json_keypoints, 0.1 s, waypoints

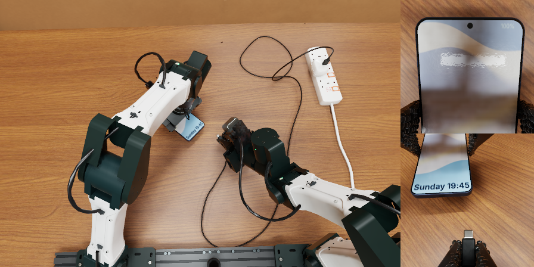R 310 -36 73, 60 57 -55, 68 -73 -1, 10. L 400 101 53, 12 21 -97, 74 -67 -6, 76. Camera 66 33 789, 35 0 -94, -2 -100 0
{"right": {"points": [238.1, -105.4, 139.8, 300.2, -25.6, 73.6, 320.6, -47.4, 73.2]}, "left": {"points": [386.5, 76.1, 169.9, 435.8, 68.6, 50.6, 364.9, 133.3, 56.0]}}

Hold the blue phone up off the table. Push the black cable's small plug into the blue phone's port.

{"right": {"points": [250.7, -103.2, 165.2, 313.3, -18.0, 107.5, 328.5, -31.0, 108.5]}, "left": {"points": [372.9, 67.9, 201.5, 415.8, 75.7, 86.4, 373.1, 110.1, 85.9]}}
